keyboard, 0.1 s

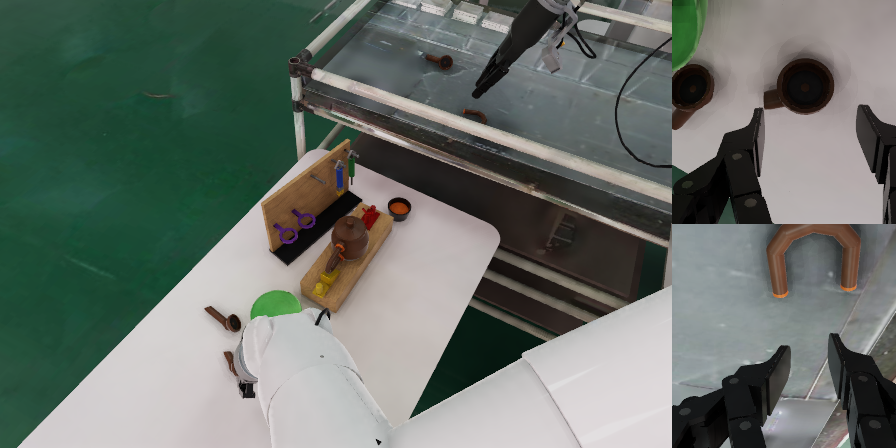R 342 652 907, -36 93 8, -29 -3 -96, 23. L -182 859 311, -31 91 26, 3 29 -96, 51. Camera 928, 0 79 61, 100 0 0

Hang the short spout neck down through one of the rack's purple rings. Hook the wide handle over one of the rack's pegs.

R> d4 f3 w2 q1
